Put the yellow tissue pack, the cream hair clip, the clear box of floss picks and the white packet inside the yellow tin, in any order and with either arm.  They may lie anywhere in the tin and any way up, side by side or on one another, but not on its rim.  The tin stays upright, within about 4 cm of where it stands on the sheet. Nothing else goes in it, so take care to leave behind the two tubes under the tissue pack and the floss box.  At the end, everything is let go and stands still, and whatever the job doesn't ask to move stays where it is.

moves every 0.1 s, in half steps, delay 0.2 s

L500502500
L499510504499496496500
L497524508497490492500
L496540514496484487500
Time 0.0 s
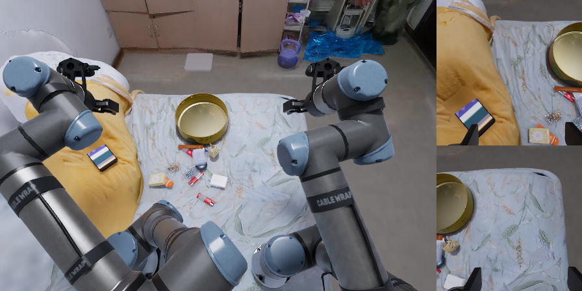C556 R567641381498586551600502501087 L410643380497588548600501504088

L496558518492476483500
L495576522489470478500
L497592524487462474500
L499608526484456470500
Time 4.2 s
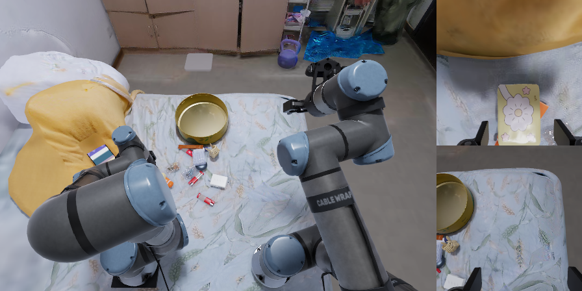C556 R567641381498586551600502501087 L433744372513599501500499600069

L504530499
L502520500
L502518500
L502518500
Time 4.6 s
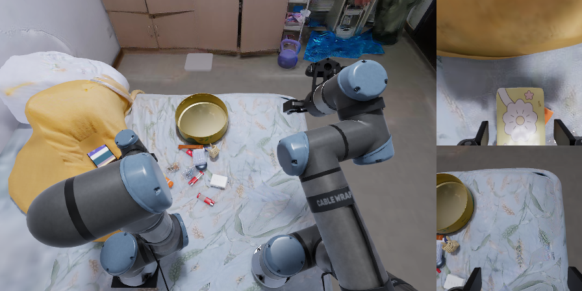C556 R567641381498586551600502501087 L434748372513599501500499600069

L502518500
L502516500
L502512500500500500460
L502510500500500500460
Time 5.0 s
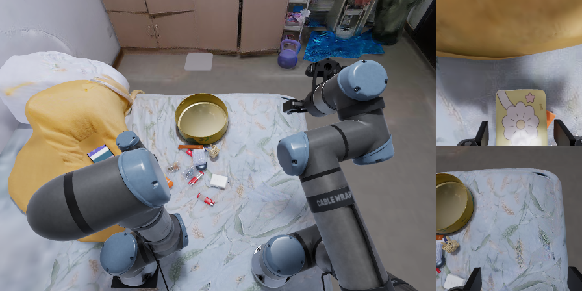C556 R567641381498586551600502501087 L434749372513599501500499600069

L500506500500500500460
L500504500
L500502500500500500460
L500502500500500500460
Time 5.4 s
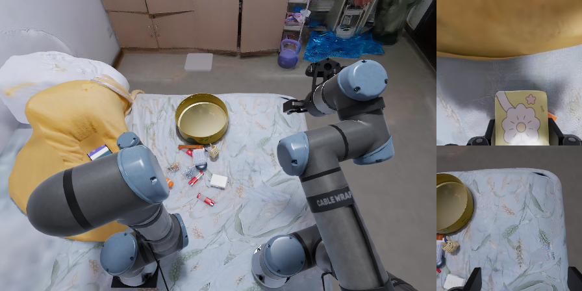C556 R567641381498586551600502501087 L434750372513599501500499600043

L498490500500500500460
L496478499498500500460
L496466499
L494456501
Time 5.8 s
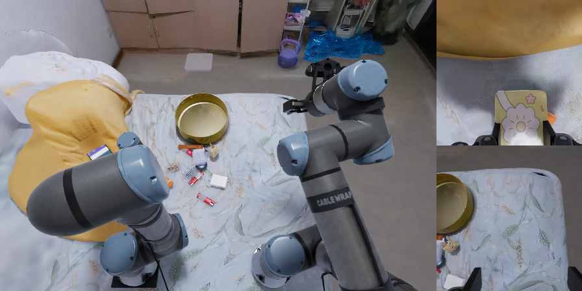C556 R567641381498586551600502501087 L434750372513599501500499600043

L492452503
L492450503
L492448503
L492448503
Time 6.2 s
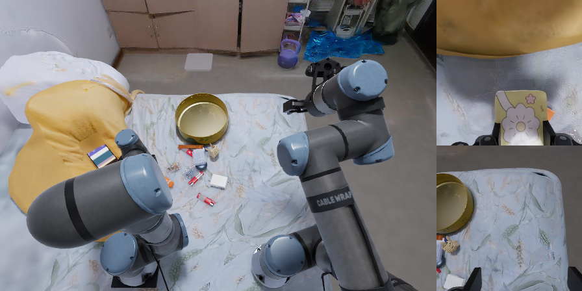C556 R567641381498586551600502501087 L434745372513599500500500600043

L492458501
L492458501
L492456501
L492454503
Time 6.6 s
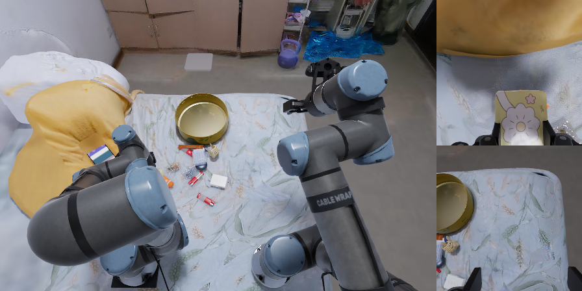C556 R567641381498586551600502501087 L433740372513599500500500600043

L492450503
L492450503
L492448503
L492448501
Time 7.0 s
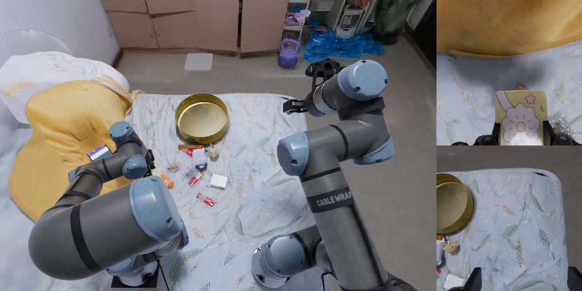C556 R567641381498586551600502501087 L432735372513599500500500600043

L492448501
L492456501
L492456501
L492456501
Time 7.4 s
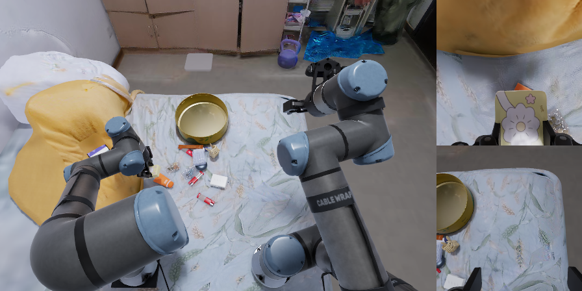C556 R567641381498586551600502501087 L431728372513599500500500600043

L492454503
L492452503
L492450503
L492452501
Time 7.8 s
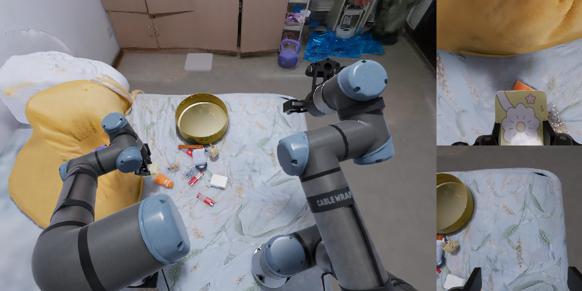C556 R567641381498586551600502501087 L431724372513599500500500600043

L494464501
L496474501
L496484501
L498490502
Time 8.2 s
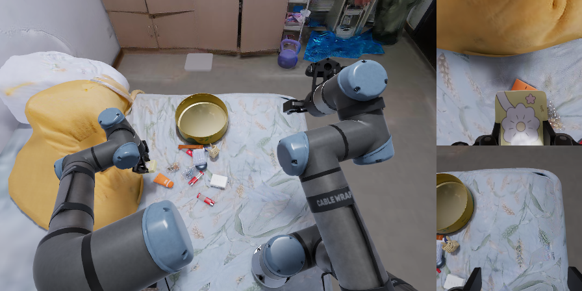C556 R567641381498586551600502501087 L430719372513599500500500600043

L498494502
L498496502
L498498502
L498498502
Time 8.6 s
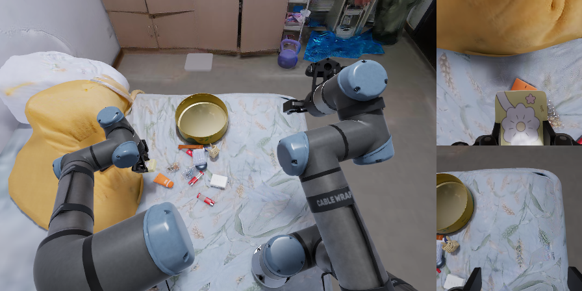C556 R567641381498586551600502501087 L430718372513599500500500600043

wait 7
L499498510502502502490
L496490542501506506490
L498482589502512512490
L507476648503518521490
L525478707507522527490
L554488759510526532490
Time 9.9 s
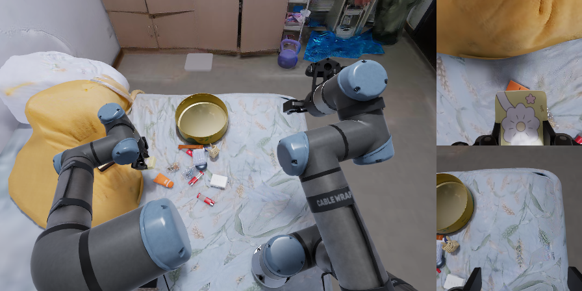C556 R567641381498586551600502501087 L429716378510600500503500600043

L554496715509520525490
L590512736512522528490
L627530743515524526490
L612530692513518522490
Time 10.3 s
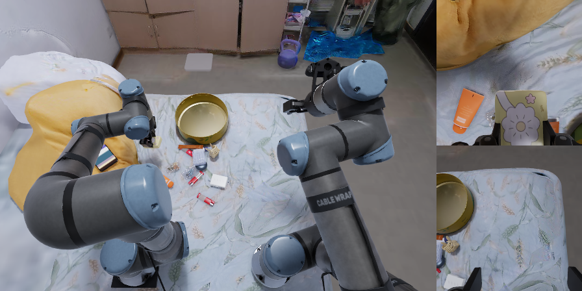C556 R567641381498586551600502501087 L434714406498600503513497599043

L641544698515520520490
L657554684515518520490
L663560669516518518490
L644554634514514514490
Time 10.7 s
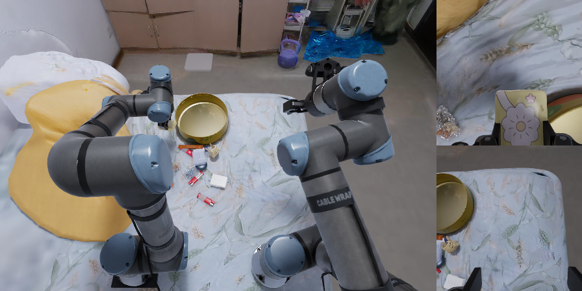C556 R567641381498586551600502501087 L448718431489599509521493597043

L605540591511510510490
L568526553507506505490
L537514527
L519508513
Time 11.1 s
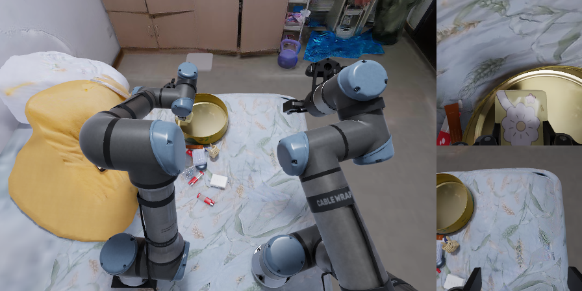C556 R567641381498586551600502501087 L464724446484597515527489596043

L509504505
L506502501
L504502501
L504502501
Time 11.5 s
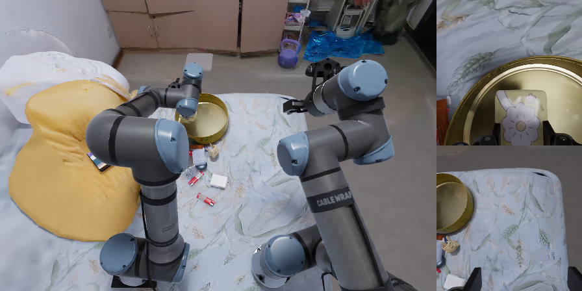C556 R567641381498586551600502501087 L466725448483597516528489595043

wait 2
L502512500
L502524502
L502536502
L502544502
L502540500
L502540500
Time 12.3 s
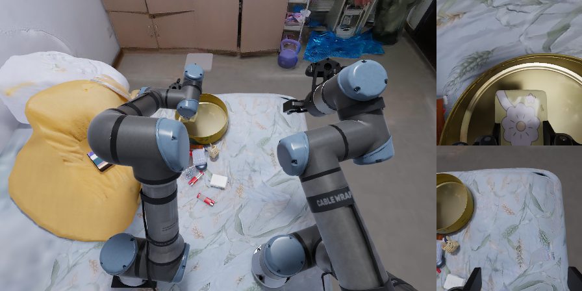C556 R567641381498586551600502501087 L466728449484597517528488595043

L502542500
L502546500
L502548502
L502540500
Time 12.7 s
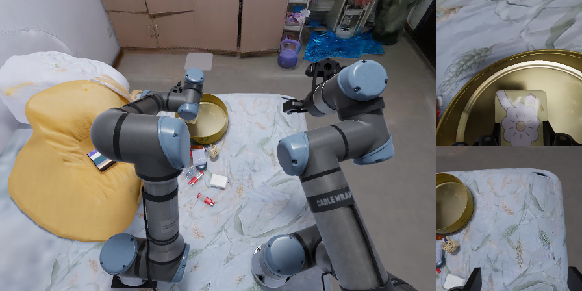C556 R567641381498586551600502501087 L466732449484597517528488595043

L502542500
L502542500
L502546502
L502548502
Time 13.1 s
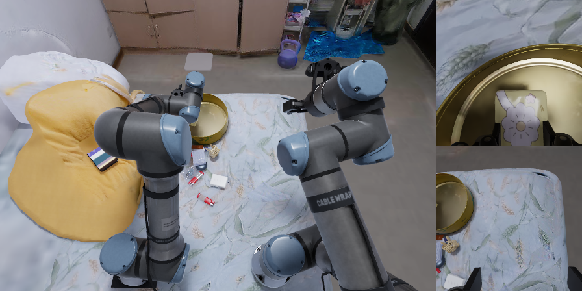C556 R567641381498586551600502501087 L467737449484597517528488595043

L500540500
L500536500
L500534500
L500532500
